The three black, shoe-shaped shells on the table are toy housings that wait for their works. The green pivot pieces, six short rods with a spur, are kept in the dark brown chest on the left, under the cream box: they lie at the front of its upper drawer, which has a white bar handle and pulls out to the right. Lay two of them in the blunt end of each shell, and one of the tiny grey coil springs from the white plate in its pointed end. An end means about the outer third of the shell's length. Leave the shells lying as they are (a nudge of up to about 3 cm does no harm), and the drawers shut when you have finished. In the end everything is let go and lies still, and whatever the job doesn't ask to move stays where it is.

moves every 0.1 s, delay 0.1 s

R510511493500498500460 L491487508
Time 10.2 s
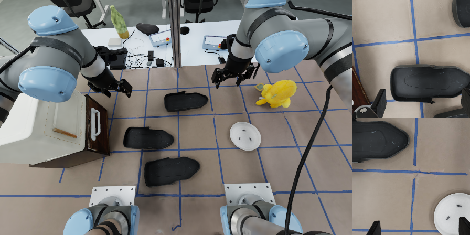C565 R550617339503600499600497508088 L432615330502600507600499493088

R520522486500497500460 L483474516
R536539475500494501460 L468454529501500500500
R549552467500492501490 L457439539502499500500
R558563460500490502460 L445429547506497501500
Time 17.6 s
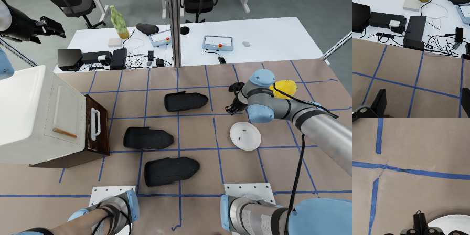C565 R570674337500600500599500513003 L381571367483574565597500525088

R412501580500516500497
R412502580500516500497
R417506577500515500497
R421511573500514500497
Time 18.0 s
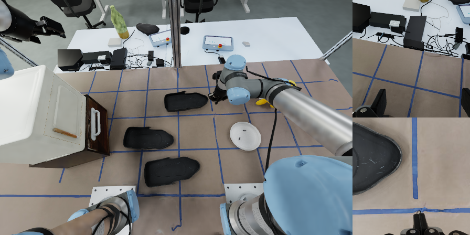C565 R549674357500600500600500499003 L381571367483574565597500525088

R438525557500511500497
R453538542499508500497
R471549525499505500497
R483557514500503500497
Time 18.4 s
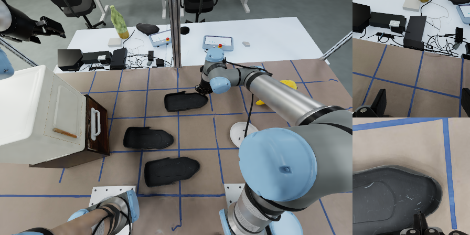C565 R534681371500600500600500490003 L381571367483574565597500525088

R492552507
R496545503
R498537500
R499530499
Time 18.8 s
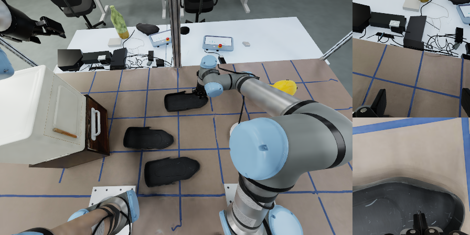C565 R533691373500600501599500489003 L381571367483574565597500525088

R500521498
R500514498
R500508498
R500505498
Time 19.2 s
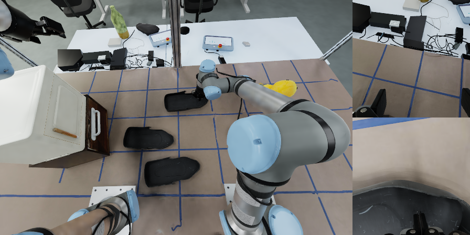C565 R532696373500600501599500489003 L381571367483574565597500525088

R500503498
R500503498
R500502498
R500502499
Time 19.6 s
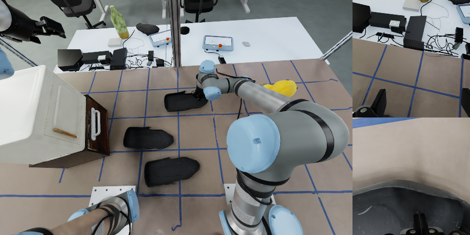C565 R532696373500600501599500489003 L381571367483574565597500525088

hold
hold
hold
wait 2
R500499500500500500521
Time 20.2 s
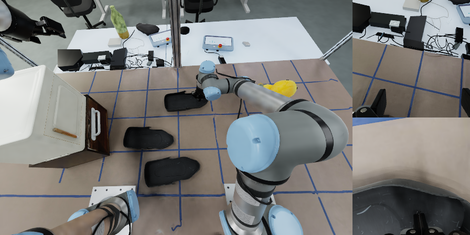C565 R532697372500600500599500489003 L381571367483574565597500525088

R500499500500500500521
R500482500500500500521
R500465500500500500521
R505439496500501500509
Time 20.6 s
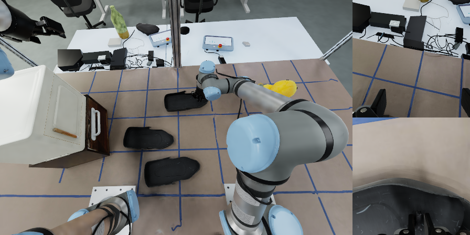C565 R533695372500600500599499489024 L381571367483574565597500525088

R509419491500502500500
R527430469500507500500
R543446449500511500500
R557467431500514500500
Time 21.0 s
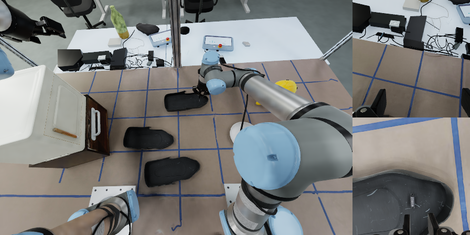C565 R536679368500600500599499486024 L381571367483574565597500525088

R566483419500516500500
R570492414501517500500
R572497411501517500500
R573500410501518500500
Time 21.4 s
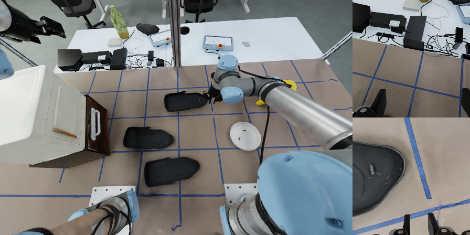C565 R552675349501600499596499473024 L381571367483574565597500525088

R573501409501518500500
R573502409500518500500
R572502409500518500500
R571511411500516500500
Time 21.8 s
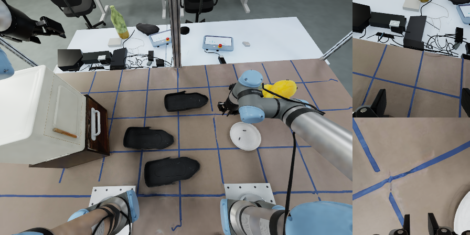C565 R570675327500600500591499459024 L381571367483574565597500525088

R569520413500514500500
R557535427501510500500
R547547440501507500500
R531547459501504500500
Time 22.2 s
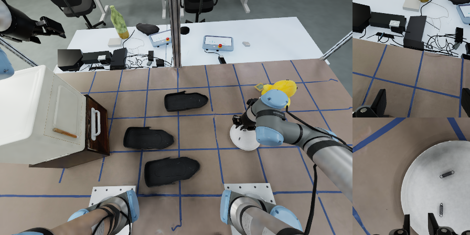C565 R587682306500600500586499449024 L381571367483574565597500525088

R519543474
R510530486
R505519493
R502511497
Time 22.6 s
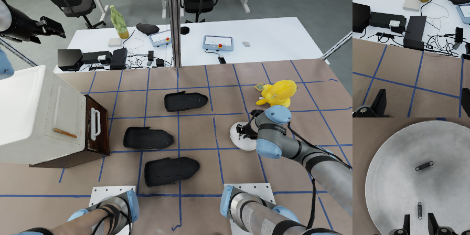C565 R590690301500600500585500447024 L381571367483574565597500525088

R501505498
R500503499
hold
hold
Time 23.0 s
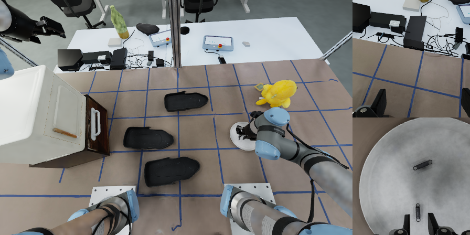C565 R590692301500600500585500447024 L381571367483574565597500525088

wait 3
R501505500500499500500
R502512501
R502516501
R501518500500499500500
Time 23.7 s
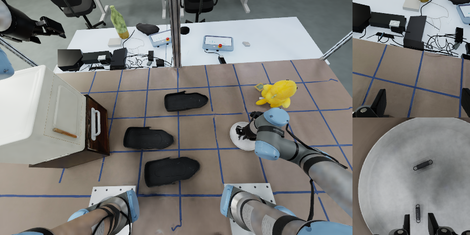C565 R591693301500600500585500448024 L381571367483574565597500525088

R501518500
R500516500
R500512500
R500508500
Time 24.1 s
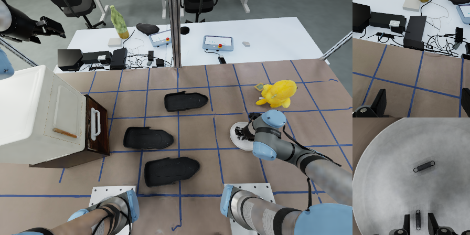C565 R591697301500600500586500448024 L381571367483574565597500525088

R500505500
R500502500
hold
hold
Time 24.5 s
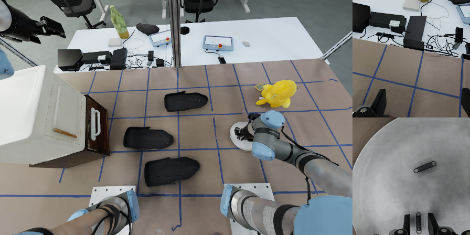C565 R591698301500600500586500448024 L381571367483574565597500525088

hold
hold
R500500500500500500476
R500500500500500500476
R500500500500500500476
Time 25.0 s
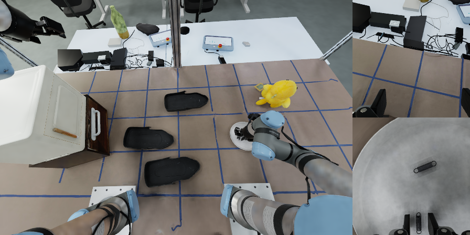C565 R591698301500600500586500448024 L381571367483574565597500525088

hold
R500500500500500500490
hold
hold
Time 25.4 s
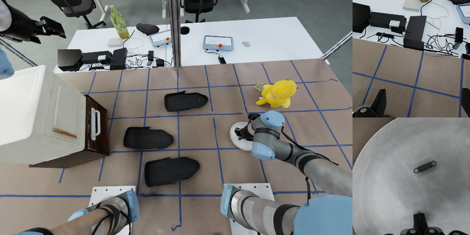C565 R591698301500600500586500448003 L381571367483574565597500525088

R500483500
R499467499
R489446495
R480430490
R457431479500503500497
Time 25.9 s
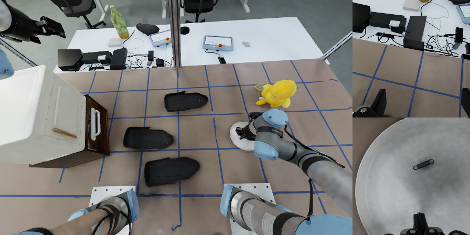C565 R588688300500600500586500448003 L381571367483574565597500525088

R439436469500507500497
R421454459500513500497
R409470452500518500497
R402483448500522500497
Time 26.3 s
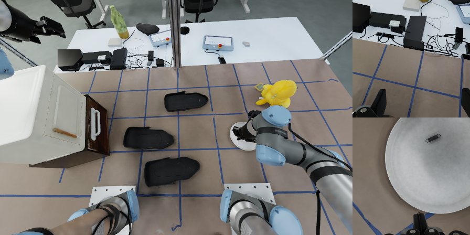C565 R574676293500600500582500443003 L381571367483574565597500525088

R398492445500524500497
R396497444500525500497
R395499443500526500497
R395499443500526500497
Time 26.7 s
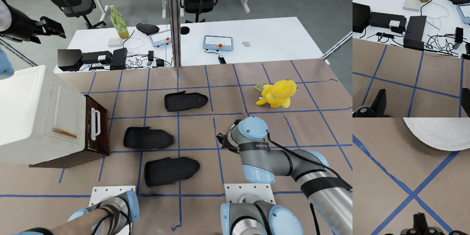C565 R549674280500600500569500427003 L381571367483574565597500525088

R395500443500526500497
R399502447501525500497
R403507449501524500497
R423521459500519500497
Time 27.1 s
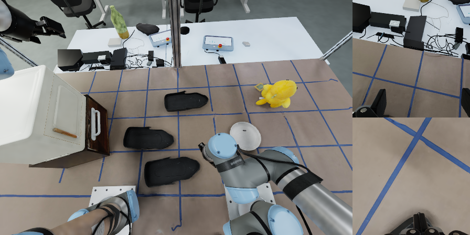C565 R524675267500600500551500414003 L381571367483574565597500525088

R441534469500514500497
R463546480500509500497
R479554489500505500497
R490552493
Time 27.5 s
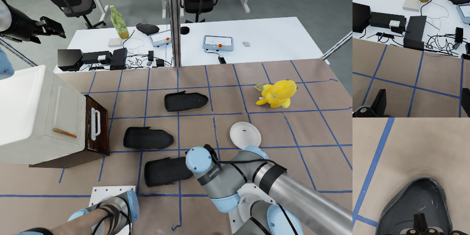C565 R510685260500600500541500409003 L381571367483574565597500525088

R496545497
R498536498
R499528499
R500519499
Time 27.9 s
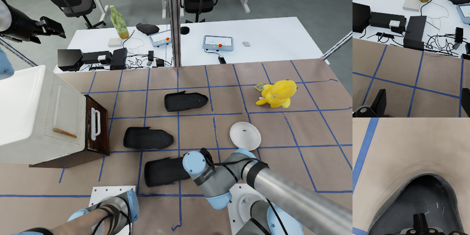C565 R509694260500600500541500409003 L381571367483574565597500525088

R500511500
R500506500
R500503500
hold
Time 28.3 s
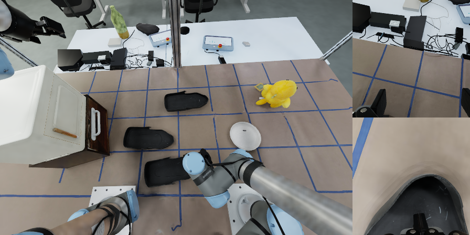C565 R509696260500600500541500409003 L381571367483574565597500525088

hold
hold
hold
hold
R500499500500500500521
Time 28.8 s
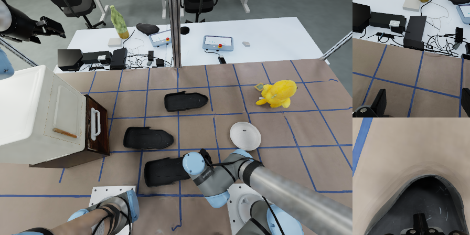C565 R509696260500600500540500409003 L381571367483574565597500525088

R500499500500500500521
R500482500500500500521
R500465500500500500521
R506440504501501500509
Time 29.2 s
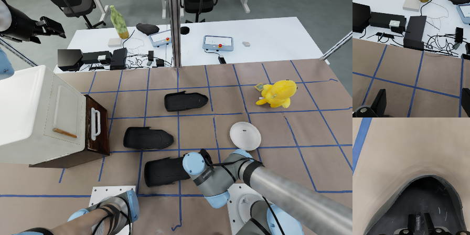C565 R509695259500600499540499409024 L381571367483574565597500525088

R512421509501503500500
R536432522501508500500
R558448535500512500500
R577468546500516500500
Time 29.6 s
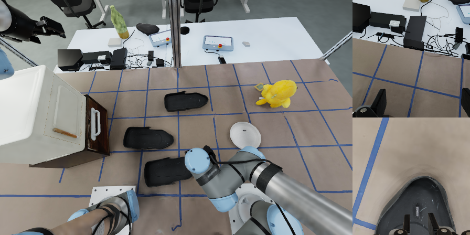C565 R514679263500600500537500407024 L381571367483574565597500525088

R589483553500519500500
R595493555500520500500
R599498557500521500500
R600500557500521500500
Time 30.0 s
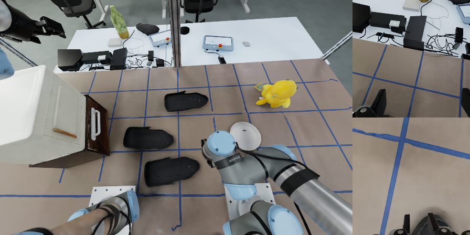C565 R536674276501600500522500402024 L381571367483574565597500525088

R601501558500521500500
R602501558500521500500
R602501558500521501500
R602500559501521501500
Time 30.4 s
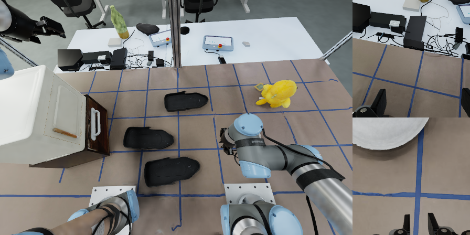C565 R560675290501600499504499400024 L381571367483574565597500525088

R602500559501521500500
R600509558501519500500
R598518557500517500500
R583534549500512500500
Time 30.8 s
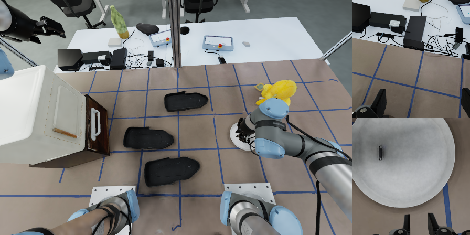C565 R587677305500600500486500401024 L381571367483574565597500525088

R569546540500508500500
R547547527500505500500
R530544517
R516531509
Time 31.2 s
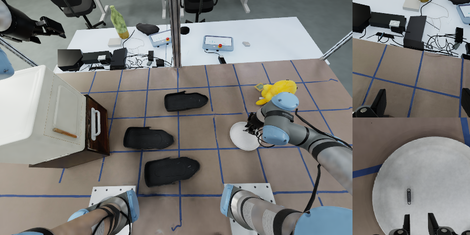C565 R600687313500600500480500402024 L381571367483574565597500525088

R508520505
R504511502
R502506501
R501503500
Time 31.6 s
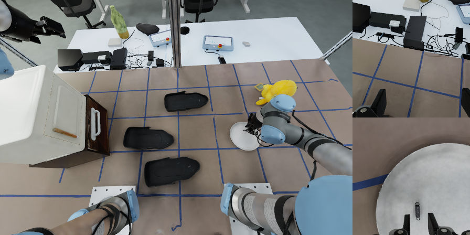C565 R601691314500600500480500402024 L381571367483574565597500525088

hold
hold
hold
hold
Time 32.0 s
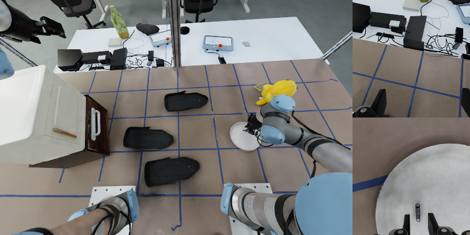C565 R601692314500600500480500402024 L381571367483574565597500525088

hold
R501506500500499500500
R502512499
R502516499
R502518499
R501518499
R500516500
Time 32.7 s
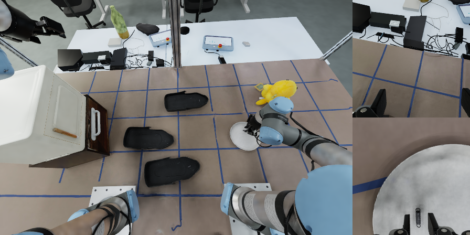C565 R602696313500600500481500402024 L381571367483574565597500525088

R500512500
R500508500
R500504500
R500502500
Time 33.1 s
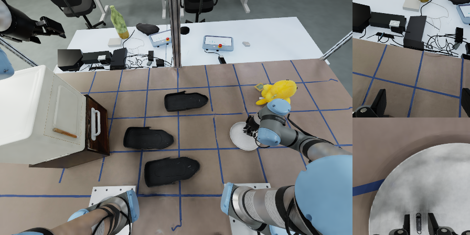C565 R602698313500600500481500402024 L381571367483574565597500525088

hold
hold
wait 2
R500500500500499500476
R500499500500499500476
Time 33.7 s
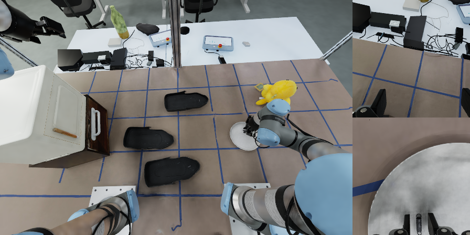C565 R602698313500600500481500402024 L381571367483574565597500525088

R500499500500499500476
hold
R500499500500500500490
hold
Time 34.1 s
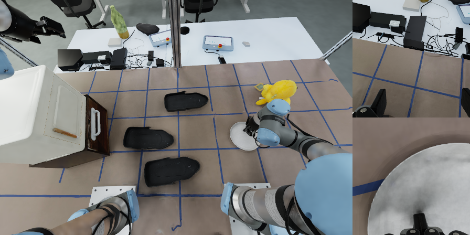C565 R602698313500600499482499402003 L381571367483574565597500525088

hold
R500483500
R499467500
R489448500
R478433498
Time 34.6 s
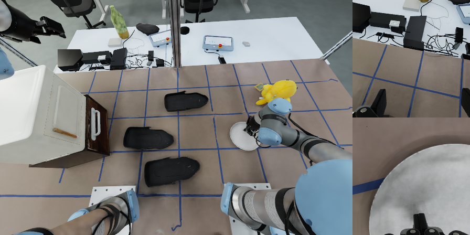C565 R602694313500600499481499402003 L381571367483574565597500525088

R454433496500497500497
R433437493500493500497
R413454490500488500497
R400470488500483500497
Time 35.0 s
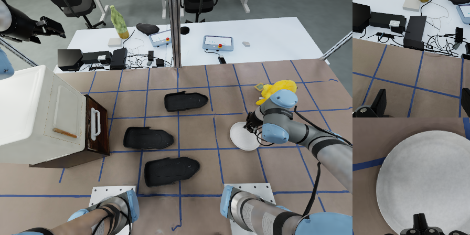C565 R587677312500600499486499401003 L381571367483574565597500525088

R391484487500480500497
R387492487500477500497
R385496487500476500497
R384499487500476500497
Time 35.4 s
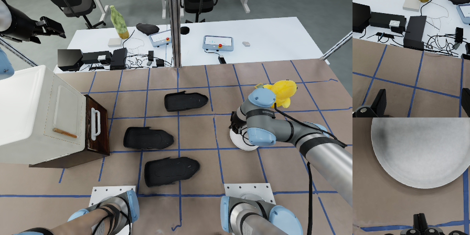C565 R563674310500600500502500400003 L381571367483574565597500525088

R383500486500476500497
R382500486500476500497
R382500486500476500497
R382501486500475500497
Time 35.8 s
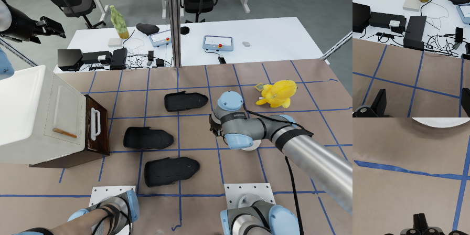C565 R535674307500600500522500403003 L381571367483574565597500525088

R382501486500475500497
R382501486500475500497
R382501486500476500497
R382501486500476500497
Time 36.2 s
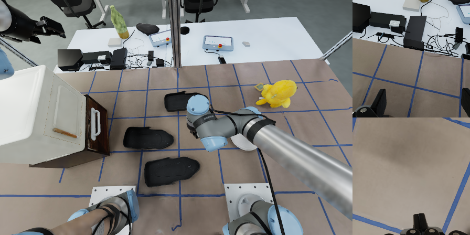C565 R507674304500600500542500409003 L381571367483574565597500525088

R388506486500477500497
R393511487500478500497
R416525489500483500497
R437538492500487500497
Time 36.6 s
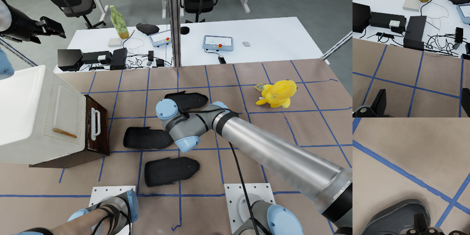C565 R480675302500600500558500419003 L381571367483574565597500525088

R461550495500492500497
R478557497500495500497
R489552499
R495546498
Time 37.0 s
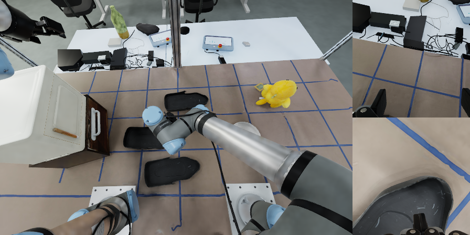C565 R471688301500600500564500423003 L381571367483574565597500525088

R498537498
R499530499
R500521499
R500514499
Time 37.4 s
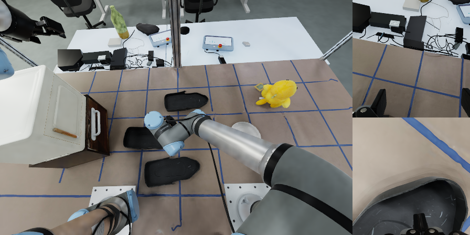C565 R470694301500600500564500423003 L381571367483574565597500525088

R500508499
R500505499
R500504499
R500503499
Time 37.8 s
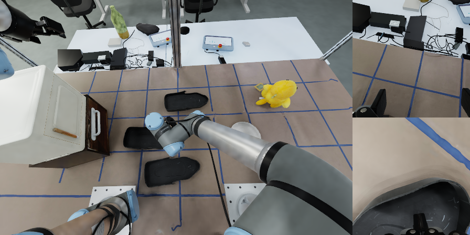C565 R470696300500600500564500423003 L381571367483574565597500525088

hold
hold
hold
hold
